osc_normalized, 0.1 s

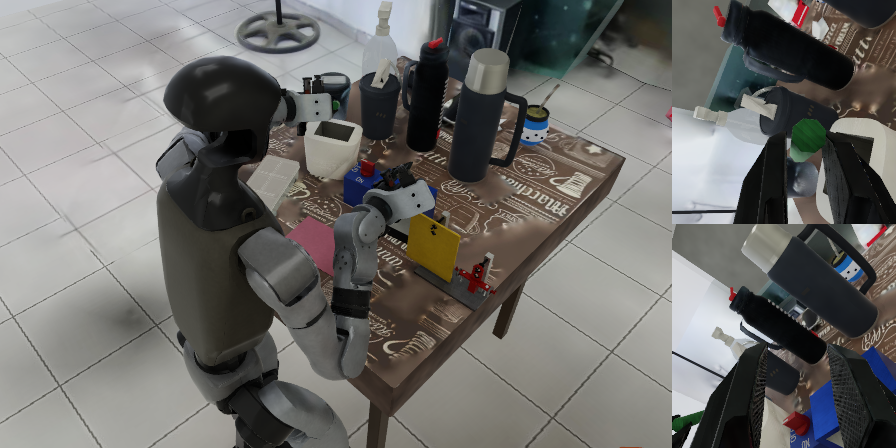R 326 -58 227, 96 29 -1, 16 -56 -81, 29. L 338 180 235, 95 1 -32, -28 -45 -85, 16. Camera -240 -574 864, 43 56 -71, 79 -61 0

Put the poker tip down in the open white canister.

[0.000, 0.000, 0.000, 0.000, 0.000, 0.000, 0.27, 0.009, 0.028, 0.011, -0.063, 0.044, 0.026, 1.00]
